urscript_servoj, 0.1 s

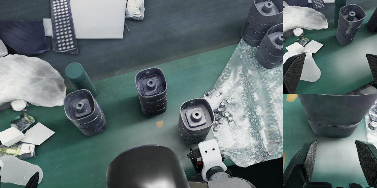R joints 39 -36 22 -46 29 20 -29, 151 -154 34, 78 2 -63, 3 -100 1, 50. L joints 35 64 101 -37 -58 85 -63, 165 277 272, 76 -31 -57, -37 -93 0, 82. Camera 2 -12 919, 38 -2 -93, -25 -97 -8
servoj([0.6894, -0.6240, 0.3811, -0.8060, 0.5084, 0.3490, -0.5148]) # right
rq_move(100) # right
servoj([0.6120, 1.1170, 1.7663, -0.6494, -1.0091, 1.4841, -1.1057]) # left
rq_move(0) # left

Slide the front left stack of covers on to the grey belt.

servoj([0.6885, -0.6205, 0.3926, -0.8133, 0.4987, 0.3487, -0.5201]) # right
rq_move(101) # right
